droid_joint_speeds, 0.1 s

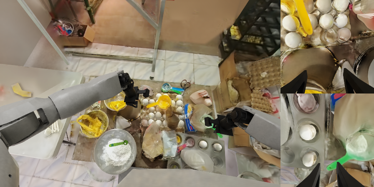R joints 1 -67 42 105 8 -33 54, 316 -358 155, -9 12 -99, 98 -15 -11, 24. L joints 46 39 -81 -84 5 28 61, 476 90 170, -22 -30 -93, -97 15 18, 54. Torso joints -186. Base. Head 0 64. Camera 161 62 952, 43 0 -90, 0 -100 0

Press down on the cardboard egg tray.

[-0.23, 0.36, -0.17, -0.31, 0.00, -0.20, 0.23, 0.82, 0.22, -0.38, -0.07, 0.60, -0.03, -0.15, 0.27, 0.39, 0.000, 0.000, 0.000, 0.00, 0.00, 0.00]
